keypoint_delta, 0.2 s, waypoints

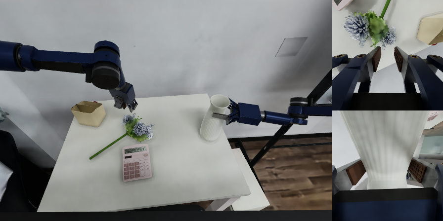R 204 487 473, -98 -1 22, -22 1 -98, 69. L -168 503 491, -5 95 32, -91 -17 37, 28. Base. Camera 678, 0 73 69, 100 0 0

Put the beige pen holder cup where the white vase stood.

R500502499498502491502502511 L474514550454491476450493524 B500500500
